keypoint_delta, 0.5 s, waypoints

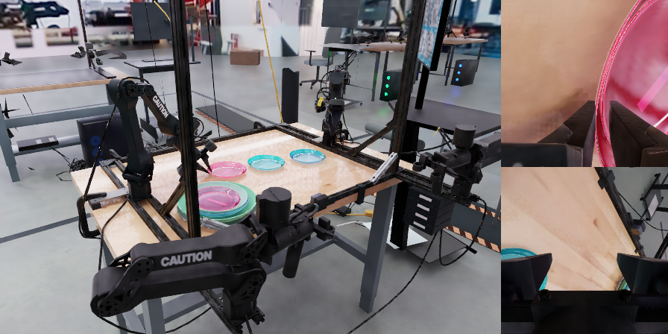R 339 450 1395, -11 74 -66, -12 -67 -74, 80. L -162 591 1292, 57 79 20, 74 -61 28, 8. Camera 611, 0 41 91, 100 0 0

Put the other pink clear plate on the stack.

R500500500500500500500500500 L490481496507491503521484509
